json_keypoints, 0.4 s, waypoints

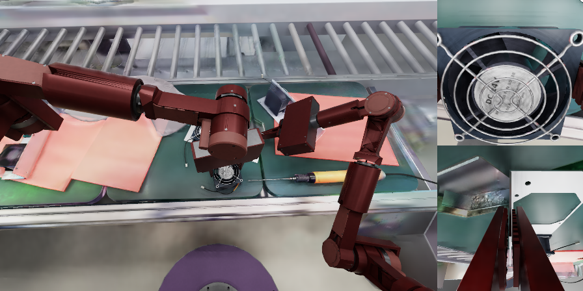R 586 -157 52, 21 61 -76, -94 33 0, 2. L 464 -21 59, 0 0 -100, 24 -97 0, 80. Base. Head 0 62. Camera 258 1 584, 48 0 -88, 0 -100 0
{"right": {"points": [560.0, -230.3, 143.3, 596.1, -160.8, 51.7, 575.1, -153.5, 51.7]}, "left": {"points": [464.3, -20.8, 179.1, 476.4, -69.6, 59.2, 452.4, 27.4, 58.9]}, "base": [0.0, 0.0, 0.000], "head": [0.000, 1.079]}

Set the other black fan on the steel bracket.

{"right": {"points": [559.9, -230.5, 143.4, 595.0, -160.6, 51.7, 576.1, -154.0, 51.7]}, "left": {"points": [497.0, -39.7, 178.2, 500.4, -83.3, 58.0, 493.7, 4.7, 58.3]}, "base": [0.0, -0.1, 0.000], "head": [0.000, 1.077]}
